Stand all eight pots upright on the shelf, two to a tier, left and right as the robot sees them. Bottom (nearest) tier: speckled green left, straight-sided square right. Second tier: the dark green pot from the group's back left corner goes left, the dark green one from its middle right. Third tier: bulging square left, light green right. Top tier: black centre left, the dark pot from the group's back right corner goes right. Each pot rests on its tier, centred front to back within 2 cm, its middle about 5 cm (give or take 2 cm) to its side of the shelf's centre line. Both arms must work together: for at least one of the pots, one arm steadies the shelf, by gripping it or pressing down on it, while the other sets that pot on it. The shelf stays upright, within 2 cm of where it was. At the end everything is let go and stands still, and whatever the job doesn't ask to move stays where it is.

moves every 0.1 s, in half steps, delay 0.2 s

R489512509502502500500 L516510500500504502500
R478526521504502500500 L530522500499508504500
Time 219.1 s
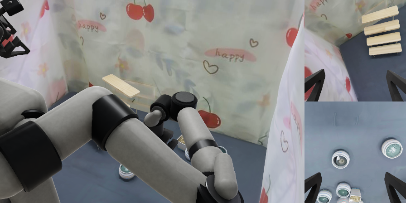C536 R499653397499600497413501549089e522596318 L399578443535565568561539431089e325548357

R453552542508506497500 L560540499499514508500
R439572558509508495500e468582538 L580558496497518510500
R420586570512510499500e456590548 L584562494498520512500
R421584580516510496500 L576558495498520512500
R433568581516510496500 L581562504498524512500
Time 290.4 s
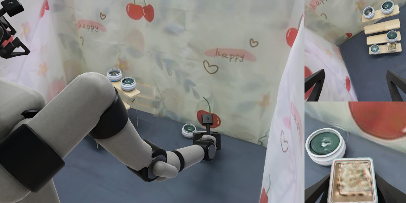C536 R551693461498557582600499503055e494624364 L399579443534565568561539431089e324551356

R507442479
R490432483498502500490
R465426490500504502490
R427430499502508502490
R402442502502510504490
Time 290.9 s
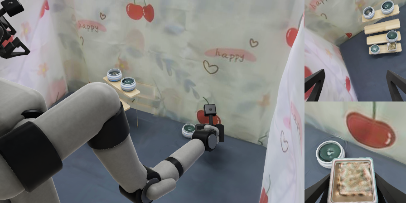C536 R550676459501557582600498500055e488634354 L399579443534565568561539431089e324551356

R384440506502514504490
R388430506502518502490
R386422506504516500490
R386420508504512500490
R386428506502504500490
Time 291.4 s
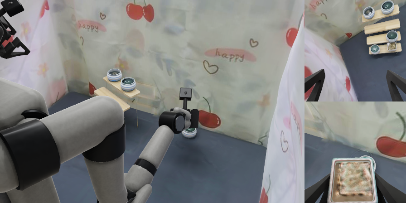C536 R522658460509555583599500489055e475642348 L399579443534565568561539431089e324551356

R382432509502498500490
R378440509500486500490
R374444511500476500490
R374458511498466498490
R371464514498456498490
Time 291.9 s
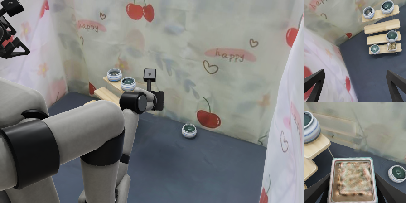C536 R490642463501554584600502497055e468643350 L399579443534565568561539431089e324551356

R368478528496462499490
R366484543496472499490
R375498568496496499490
R396502587498516498490
R409508596498530500490
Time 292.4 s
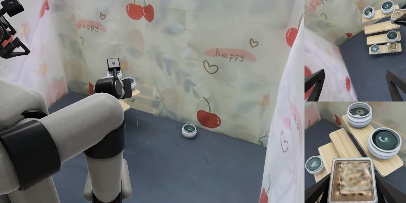C536 R457639471482558580598500522055e465638358 L399579443534565568561539431089e324551356

R415508593500534502490
R441514576502536504490
R457520560505534505490
R486520534506526503490
R500518516506518501490
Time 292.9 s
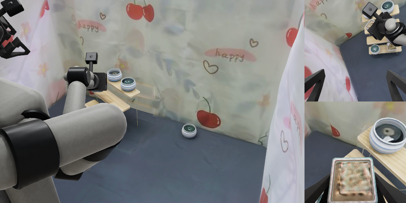C536 R440644492506558581600499494055e442631372 L399579443534565568561539431089e324551356

R513508506504512500490
R502502504
R500494504
R502494504
R502494502
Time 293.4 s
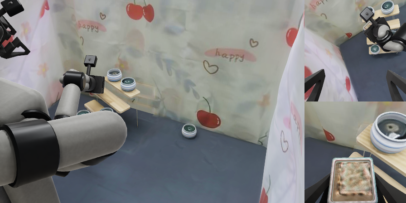C536 R440648493511558581599500486055e437629374 L399579443534565568561539431089e324551356

R502494502
R502496502
R502496502
R502496502
R502496502
hold
R500496502
R511508505
R519518510
R524530513
R518530514
R509524511
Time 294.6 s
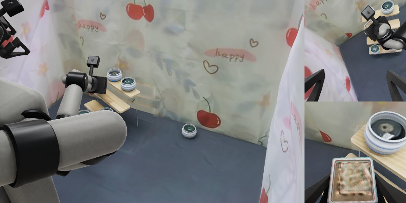C536 R443651495513557581599501484055e437629374 L399579443534565568561539431089e324551356

R505516507
R501504506
hold
hold
hold
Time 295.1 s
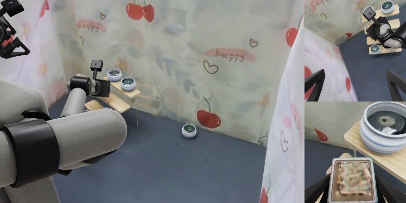C536 R445654496512557581599500485055e438629375 L399579443534565568561539431089e324551356

hold
hold
hold
R500502500500498500517
R500502500500498500517
R500502498500500500515
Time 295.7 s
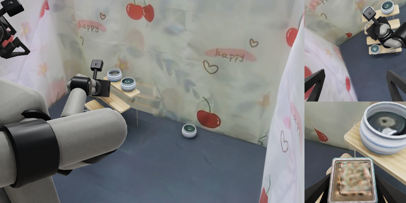C536 R445654496512557582599500485055e439629375 L399579443534565568561539431089e324551356

hold
hold
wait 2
R496482497
R489466491
R482452488
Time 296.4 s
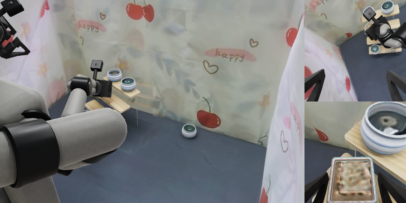C536 R444654496511556582599500486070e439629375 L399579443534565568561539431089e324551356

R484452484
R493458479495496495500
R502458480495494491500
R521468473494486481500
R530480466489478475500
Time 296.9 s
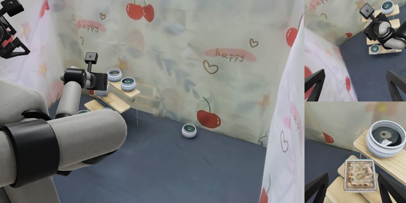C536 R442642492512557581599497488070e441629374 L399579443534565568561539431089e324551356

R549488458485470464500
R559488456485464458500
R565486454486462453500
R567486453486464453500
R567486451484460454500
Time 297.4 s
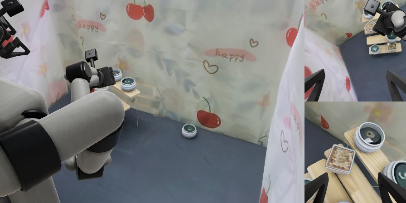C536 R452638483507562578594469516070e464629372 L399579443534565568561539431089e324551356

R573484451482458454500
R587486439480462452500
R596490430478464450500
R609500416472470455500
R621506406469480460500
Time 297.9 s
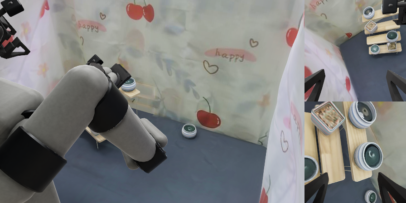C536 R468635469507571570563443552070e500611365 L399579443534565568561539431089e324551356

R625514402466494470500
R618524399463504478500
R612530397463516491500
R608534398463524496500
R606542396467534506500
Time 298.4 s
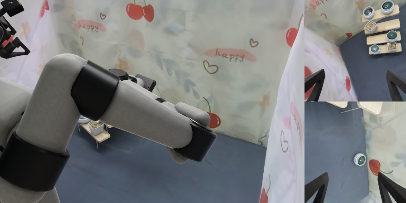C536 R496640445520586547547449572070e519588350 L399579443534565568561539431089e324551356

R608544398469542512500e515488446
R606550394472542516500
R595560389472540520500
R595564386474530519500
R593564388476522519500
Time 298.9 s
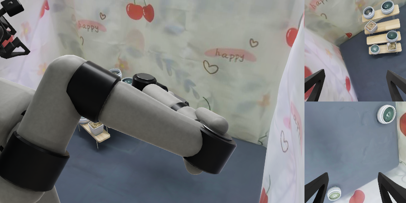C536 R522649422521596518572473564070e523582335 L399579443534565568561539431089e324551356

R590568384480508517500
R586568385484498514500
R579568387485484510500
R574564394489476505500
R559556410490464501500
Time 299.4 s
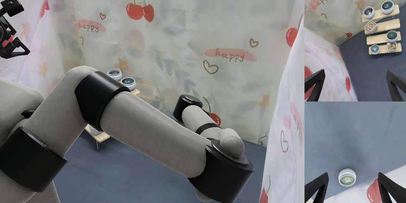C536 R543665397508600502575492565070e524577320 L399579443534565568561539431089e324551356

R554552417492456497500
R544550428491448495500
R536550431489446493500
R525544444491454495500
R517536456494462497500
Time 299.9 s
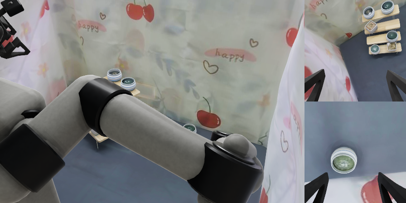C536 R556677378510600499542497591070e523571314 L399579443534565568561539431089e324551356

R512522470496474497500
R510514481496482497500
R505506493498492498500
R504502500
hold
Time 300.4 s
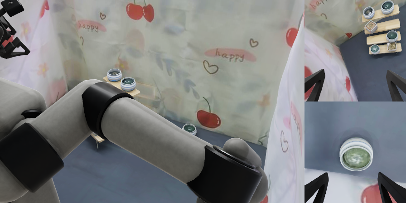C536 R558682371513599496521501598070e523572313 L399579443534565568561539431089e324551356

hold
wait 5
R500520502502500500520
R502540504502500500520
R499566504500500502512
R491578509
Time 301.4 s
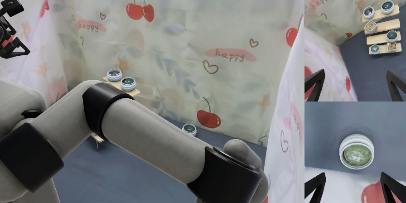C536 R560685371514599496522500598088e523575313 L399579443534565568561539431089e324551356

R491562509
R491544507
R497520506
R500504504
R499498504
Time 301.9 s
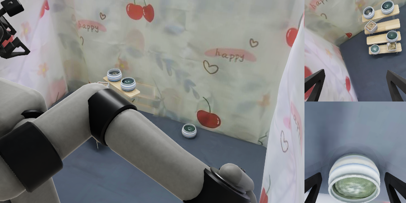C536 R560698372512599497522500598089e523586315 L399579443534565568561539431089e324551356

hold
hold
R500500502500500498460
R500500500500500498460
R500500500500500500460
R500500502500500500460
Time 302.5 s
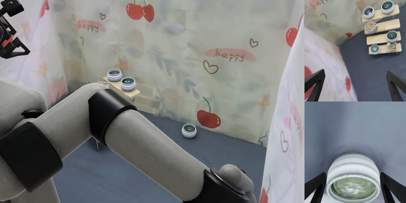C536 R560698372513599497522500598063e523587315 L399579443534565568561539431089e324551356

R500500500500500500460
R498500500500500500460
R498484500
R498466500
R496434500
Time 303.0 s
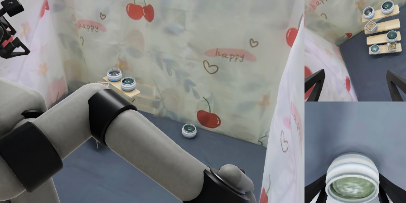C536 R559698372513599497521500598063e523584315 L399579443534565568561539431089e324551356

R502408502500500496490
R477408529500492496490
R450422551500486496490
R412448573500480500490
R399462583500478500490
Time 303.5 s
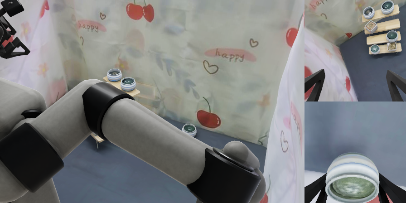C536 R553679378513599498516500599063e523574314 L399579443534565568561539431089e324551356

R398462589500476500490
R397456593502476500490
R399454593502476500490
R398454591502476500490
R394454592502476500490
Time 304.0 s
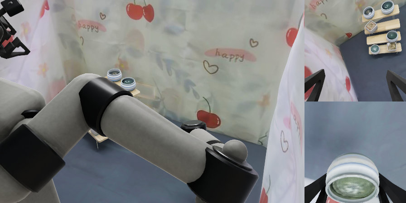C536 R528670398514599499494501600063e523578318 L399579443534565568561539431089e324551356

R392452592502476502490
R393454596502476502490
R393454598504474501490
R392458602504472501490
R396460602502472500490
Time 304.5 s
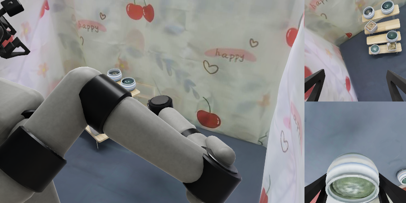C536 R502660420513599503473500596063e522590332 L399579443534565568561539431089e324551356

R396464606502472500490e468514617
R397464610502472502490e463496622
R405466614502472500490
R404466617504472500490
R403478613502472502490
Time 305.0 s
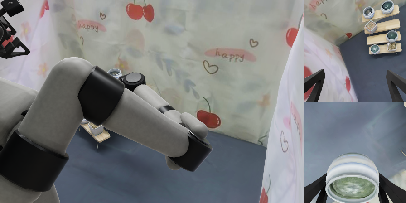C536 R480654444512599505452501588063e513596358 L399579443534565568561539431089e324551356

R411484610502474502490e425464612
R429486595502478500490e431450595
R440482582504480500490
R455486558504486501490
R467490540502490502490
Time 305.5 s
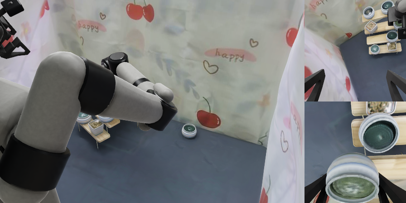C536 R462652468511599507436502577063e499592380 L399579443534565568561539431089e324551356

R482492520e480470521
R495494511e493472511
R497492504
R499494504
R499496504
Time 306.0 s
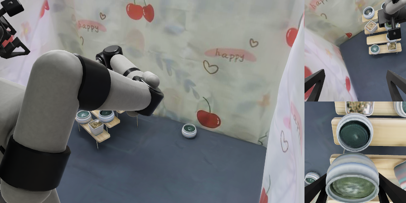C536 R459652472511599508432502573063e492588387 L399579443534565568561539431089e324551356

R499496504
R499496504
R499496504
R497496504
R498496502
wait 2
R505508509
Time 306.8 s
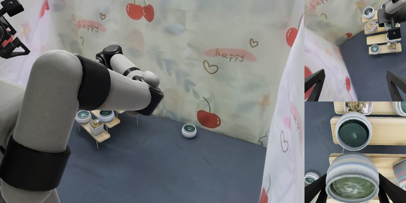C536 R458651473511599508432501574063e492588387 L399579443534565568561539431089e324551356

R512520519
R517530524
R513534523e472492520
R501530512e478492515
R499520504
R494506503
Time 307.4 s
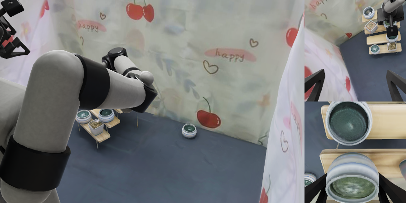C536 R463658477510599508434501575063e488588389 L399579443534565568561539431089e324551356

R494504501
R498504498
R498502498
hold
R498502498
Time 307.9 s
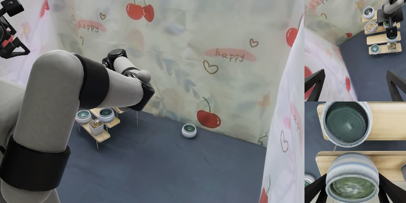C536 R462658478510599509434500575063e487587390 L399579443534565568561539431089e324551356

R498504498
R498504498
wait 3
R498502498500500500516
R500500500500500500516
R500500500500500500515
